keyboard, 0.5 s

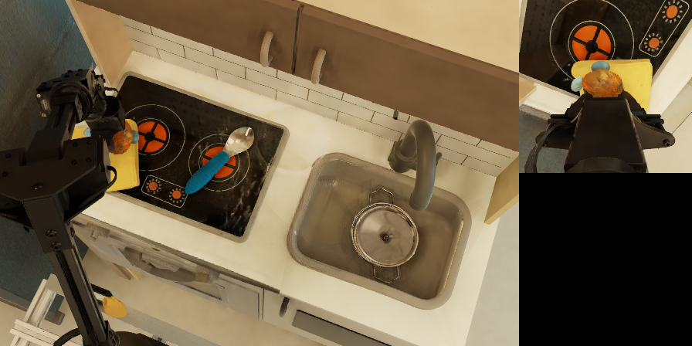R -219 868 368, 0 100 0, 6 0 -100, 27. Camera 989, 0 94 34, 100 0 0

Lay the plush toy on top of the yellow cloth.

> a11 f10 s7 x27
